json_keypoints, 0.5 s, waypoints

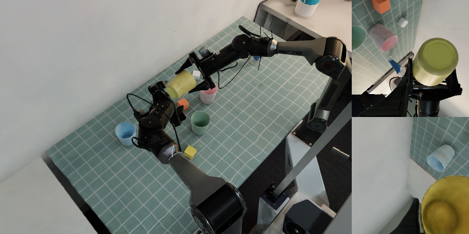R 394 -4 241, 40 76 -52, -73 -8 -68, 73. L 359 97 281, 46 -78 -43, 72 5 70, 91. Camera -30 456 985, 39 -38 -84, -69 -72 0
{"right": {"points": [346.1, -94.8, 302.7, 427.9, -0.1, 272.4, 359.6, -7.5, 209.0]}, "left": {"points": [303.6, 189.9, 332.5, 399.0, 99.3, 319.8, 319.5, 94.3, 242.6]}}

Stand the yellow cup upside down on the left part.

{"right": {"points": [346.1, -96.5, 305.2, 426.3, -2.4, 273.8, 362.8, -8.0, 214.8]}, "left": {"points": [339.2, 145.9, 296.9, 428.7, 49.3, 287.8, 349.3, 45.4, 211.9]}}
